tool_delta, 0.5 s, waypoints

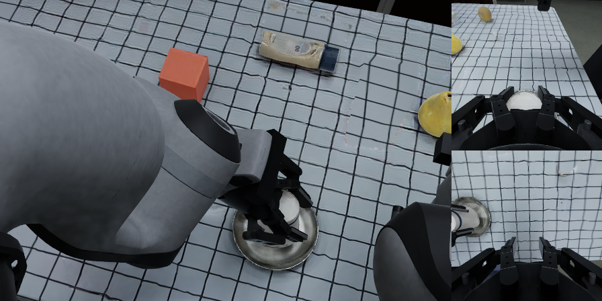R 253 672 175, 0 100 0, 96 0 -29, 40. L 108 760 246, 71 67 -20, -27 -1 -96, 44. Camera 844, 0 91 42, 100 0 0

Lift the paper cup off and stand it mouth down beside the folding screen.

R500500500500500500499 L487472408504500498499
